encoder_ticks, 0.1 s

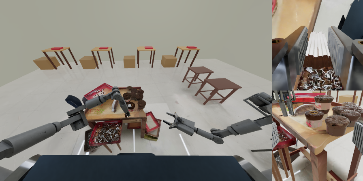R joints -65 46 -8 -92 69 -59 -20, 396 -243 159, 56 81 -14, 82 -57 0, 78. L joints 34 97 -48 -78 -48 92 0, 466 75 86, 2 -22 -97, -94 -34 6, 23. Torso joints 129. Base. Camera 57 2 745, 75 0 -66, 0 -100 0
1308,2566,1961,1002,2832,1374,1819,78,2434,3154,1502,1157,1507,3099,2043,23,129,0,0,2048

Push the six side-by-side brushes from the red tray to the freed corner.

1308,2566,1961,1002,2832,1374,1819,81,2412,3162,1523,1195,1492,3065,2045,20,129,0,0,2048
